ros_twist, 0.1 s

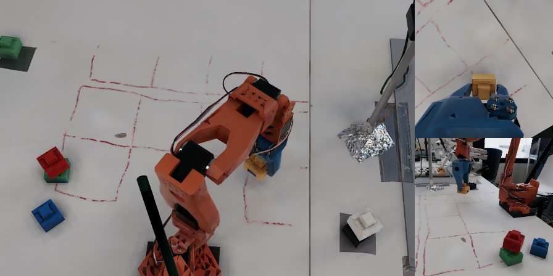R 139 -100 53, -3 -2 -100, -64 -77 4, 30. Camera -212 -52 763, 47 4 -88, 8 -100 0

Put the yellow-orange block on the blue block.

twist: {linear: {x: 0.030, y: 0.253, z: 0.022}, angular: {x: 0.00, y: -0.02, z: 1.36}}
gripper: {position: 0.014}
